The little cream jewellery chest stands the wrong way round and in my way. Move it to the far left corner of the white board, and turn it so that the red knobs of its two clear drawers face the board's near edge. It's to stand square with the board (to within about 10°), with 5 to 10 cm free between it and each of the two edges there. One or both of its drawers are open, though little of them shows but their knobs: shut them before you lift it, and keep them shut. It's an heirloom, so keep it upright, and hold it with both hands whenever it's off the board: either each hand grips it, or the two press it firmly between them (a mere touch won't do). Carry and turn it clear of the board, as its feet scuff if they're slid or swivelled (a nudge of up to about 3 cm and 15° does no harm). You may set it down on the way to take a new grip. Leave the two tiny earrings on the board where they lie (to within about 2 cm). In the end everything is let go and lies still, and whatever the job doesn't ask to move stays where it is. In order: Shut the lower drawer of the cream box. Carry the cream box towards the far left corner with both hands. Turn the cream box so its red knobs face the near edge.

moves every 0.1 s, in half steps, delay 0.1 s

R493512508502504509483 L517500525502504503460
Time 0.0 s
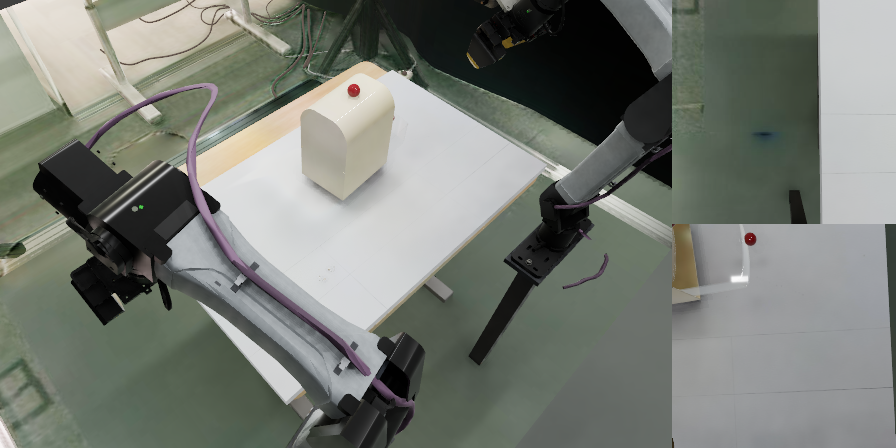C553 R572633444468590531574503568094 L443630324468588535572499569094

R487524515502508519483 L535500549506506505460
R480532523504510528491 L550500568509508508467
R480512520506508528500 L537494548510502507488
R474504525507508532500 L531490547513498510493
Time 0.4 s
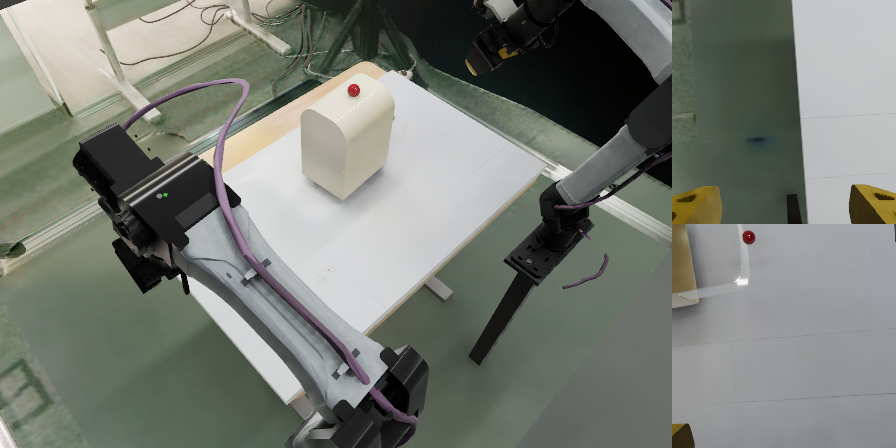C553 R571639445465589530575507565078 L449632332469587539577499564047

R471504528506508538500 L532490551513498510500
R469514529503510540500 L544494567513502510500
R474504522503508533500 L529492548513498507500
R468500524504506535500 L524492547513496507500
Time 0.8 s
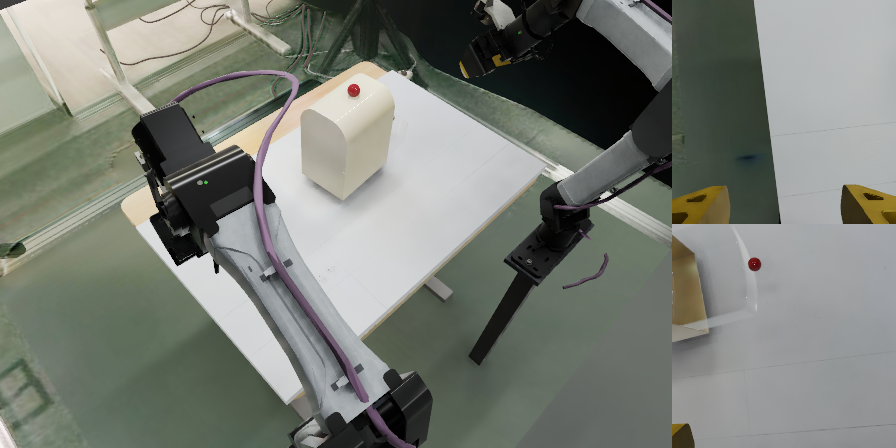C553 R569644449456584533577517561078 L456632341468584544580499559043

R468500527504506538500 L527492552515496509500
R470512526502506542500 L539490564516500511500
R468512527499506544500 L545492571516502511500
R465508530498506547500 L539490571516498511500
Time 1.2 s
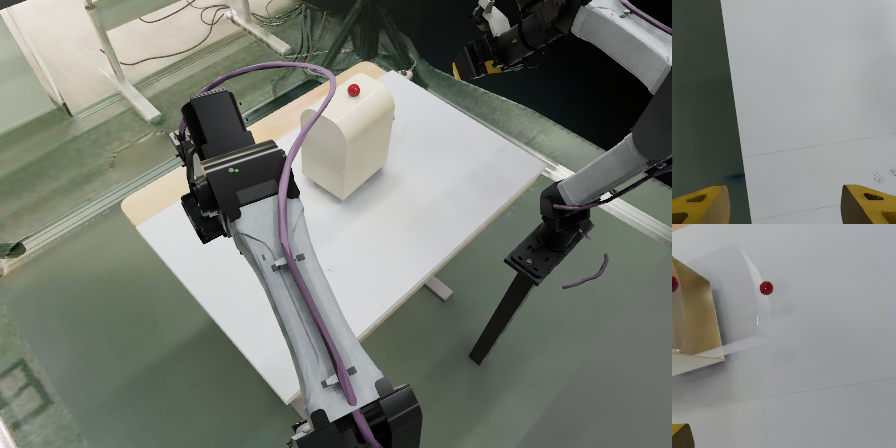C553 R566650452446577534577529557078 L463632350467580550583499556043

R465500530498504547500 L535492572516498511500
R463502531495502546500 L533498573515498509500
R463504531495502546500 L535500574515498509500
R465506530493500543500 L532498571516500508500
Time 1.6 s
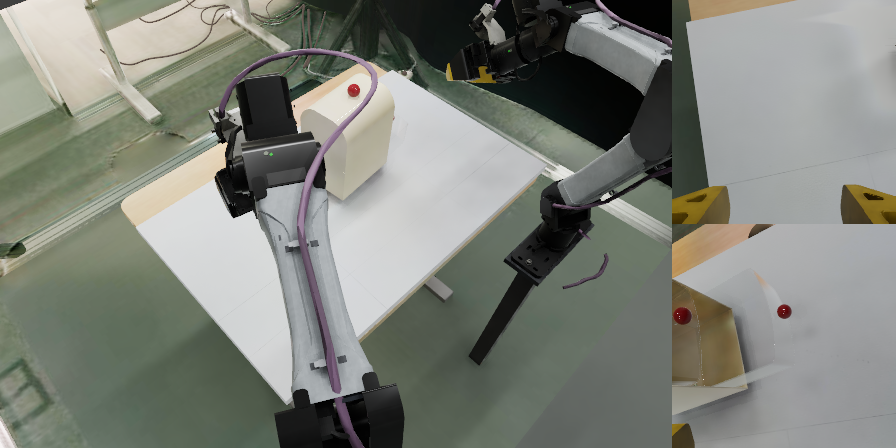C553 R563655455435568533573545552078 L471631361466575556585500552043

R466510528490500543500 L536496573516500508500
R468508530489498544500 L537496575516500508500
R471506528490498543500 L535494572516500508500
R470508526487496543500 L536492573516500508500
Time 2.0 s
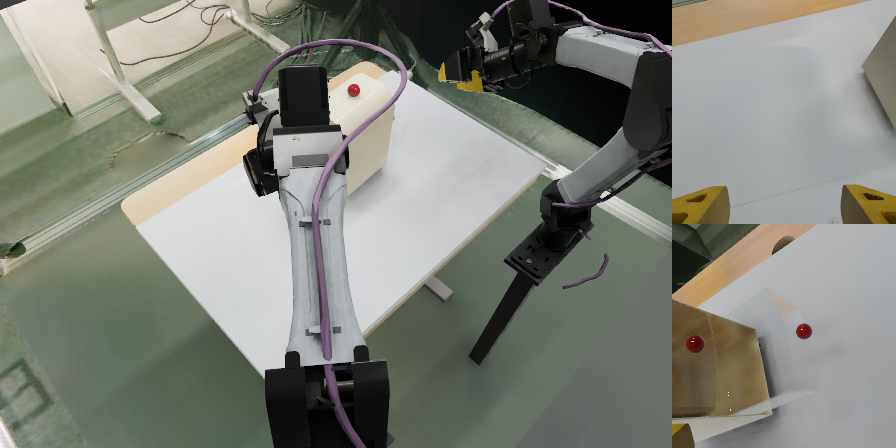C553 R559660459425558530565561546078 L479632372466571562588500548043

R470506526486496544500 L536488576519502508500
R473502524488494540500 L535484572519502508500
R473504521486494541500 L537478575520502507500
R473504521485492542500 L538474579523502507500
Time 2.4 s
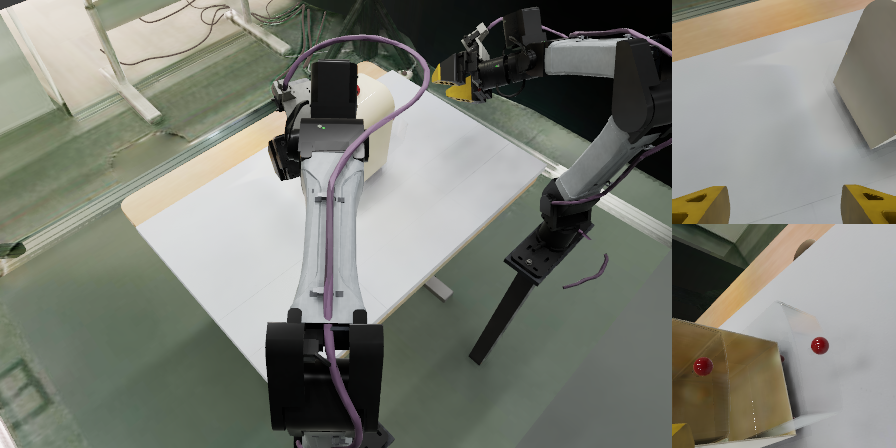C553 R556665463416548526554575538078 L486635382466568566590501544043

R475502517486492538500 L536472573522502506500
R476504518484490538500 L537474575522502506500
R475502517482490539500 L540476578522504506500
R478500514484490535500 L535474572520502507500
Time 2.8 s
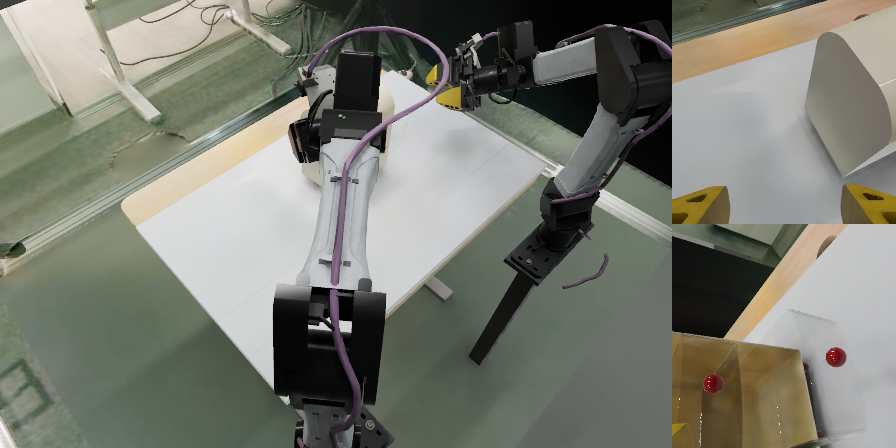C553 R552670466409536521541586530078 L493635393467562571591501541043

R480504510481488535500 L540478575520504507500
R479502509481488535500 L540478578520504507500
R483500508484488532500 L537478570519504505500
R482504499480486530500 L537482575519506505500
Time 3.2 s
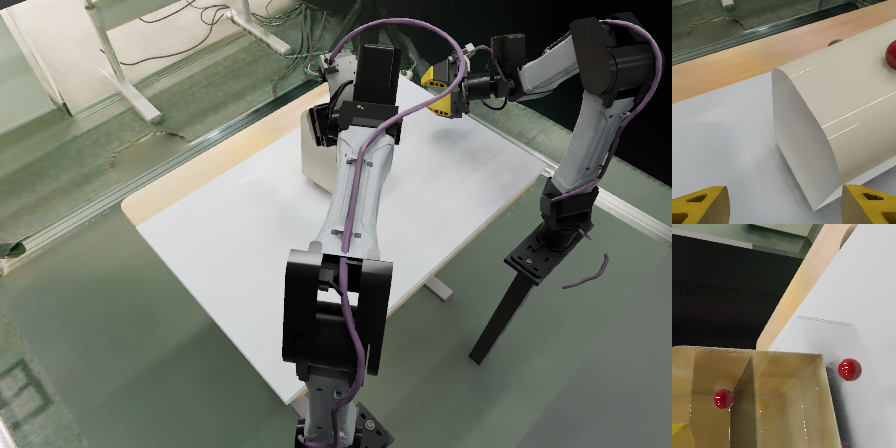C553 R549674468404525514527594519078 L500635403469557576593501538043

R480500493482486532500 L536484573518506507500
R480498490482484529500 L535484572518506507500
R486494488489488521500 L525484552515504506500
R485486484493488518500 L520484543514502505500
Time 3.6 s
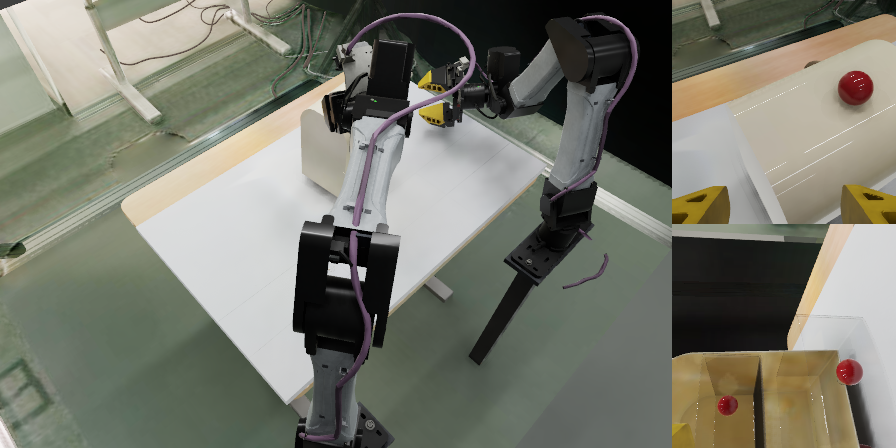C553 R547678469401514510515599507078 L506636413471552580594501534043

R484484479498488517500 L516482541514502505500
R483496478494486515500 L517482542514502505500
R486502478491488512500 L518488539511502504500
R488498481493490510500 L516490533510502503500
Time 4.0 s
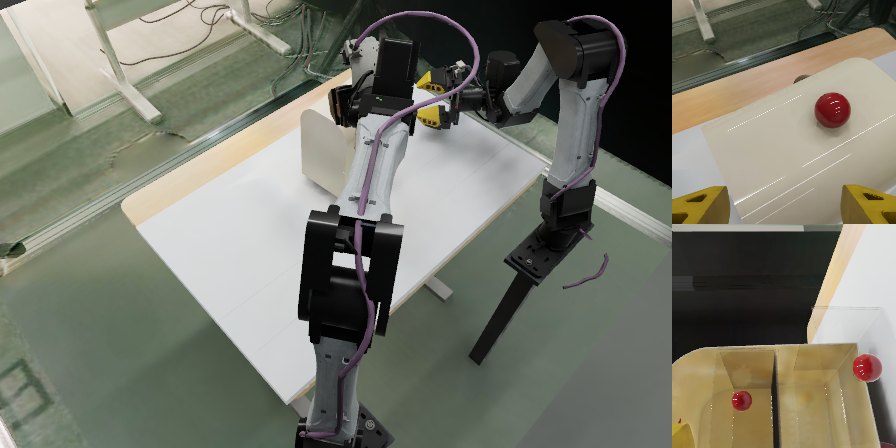C553 R545678467400507506508600502078 L508637418471549582594501533043

R489494483497490510500 L515488529510502503500
R491498485497490510500 L512486526510502503500
R492500483496492508500 L514486527510502503500
R492502483495492506500 L514488527507502502500
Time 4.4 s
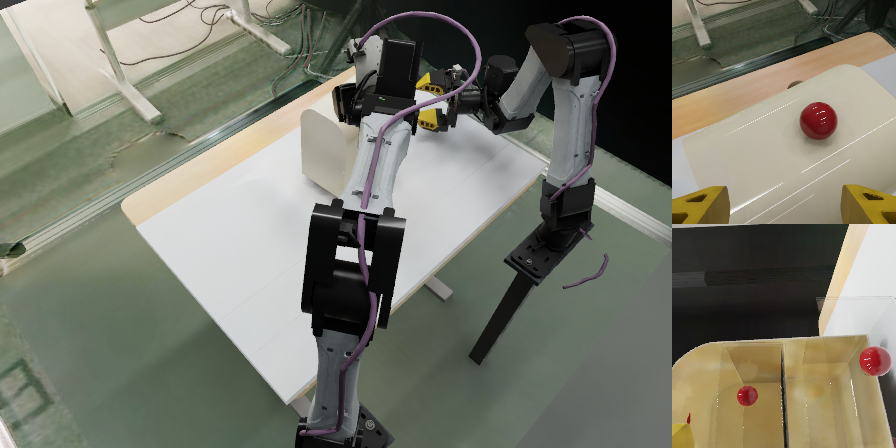C553 R544678466400503504503600499078 L509637421472547584595501532043

R491498485498492504500 L511488524507500502500
R493498488500494503500 L509490518507500502500
R494500489501494502500 L507490512
R495502491 L506490511
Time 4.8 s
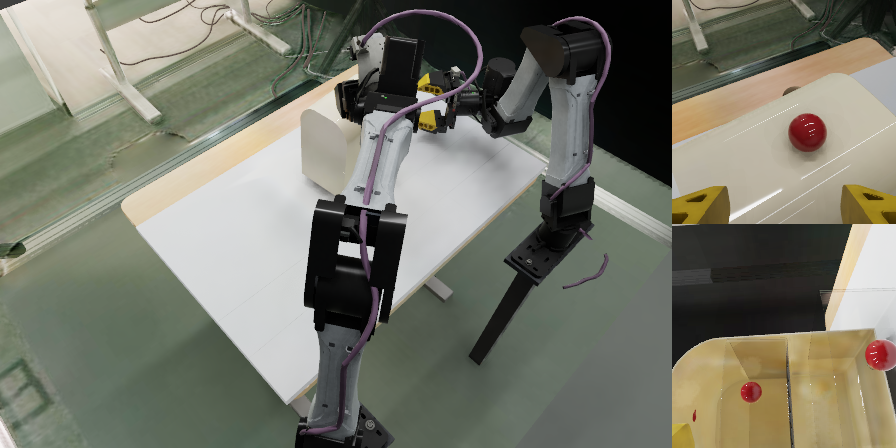C553 R544678465400502502501600497078 L510637423472546584595501531043

R497504492 L505492509
R497504492 L505492509
R497504492 L505494509
R497504492 L505494509
R497504492 L505494509
R497504492 L505494509
R497504492 L503494508
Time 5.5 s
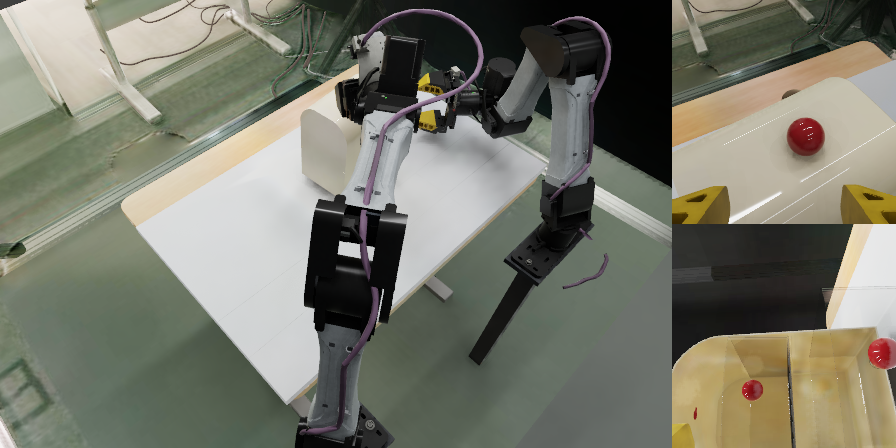C553 R544678465400501502501600497078 L510637424472545585595500531043

R496502495 L503494508
L502494506
L501492504
L501492504
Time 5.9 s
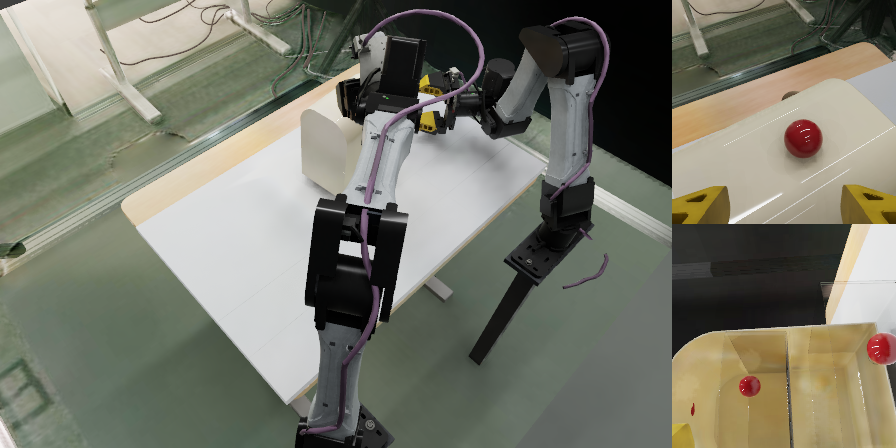C553 R543678464400501500501600498078 L511637424472544585595501531043

L501494504
L501494504
L502494503
L502494503
L501494504
L501494504
L501494504
L501496504
L501496504
L501496502
L501496502
L501496502
L501496502
L501496502
L501496502
L501496502
hold
